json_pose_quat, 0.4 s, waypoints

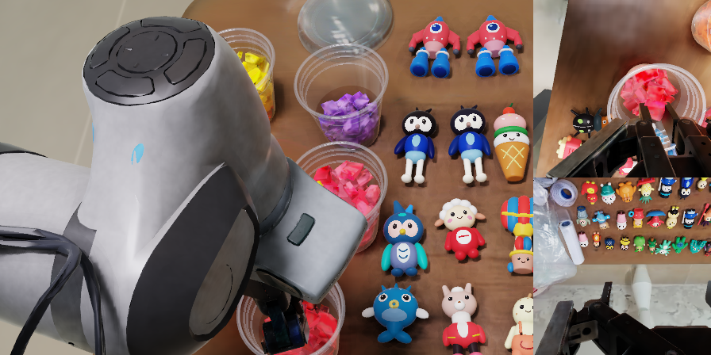R 346 -365 401, 48 -2 -88, 0 100 -2, 88. L 279 147 96, 2 -1 -100, 94 33 1, 18. Camera 9 -16 754, 50 25 -83, 14 -97 -21
{"right": {"position": [0.346, -0.365, 0.401], "rotation": [0.248, -0.003, 0.969, -0.009], "gripper": 0.088}, "left": {"position": [0.279, 0.147, 0.096], "rotation": [0.013, 0.580, 0.815, 0.000], "gripper": 0.018}}

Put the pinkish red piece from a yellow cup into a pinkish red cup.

{"left": {"position": [0.282, 0.146, 0.077], "rotation": [-0.001, 0.573, 0.819, 0.001], "gripper": 0.033}}
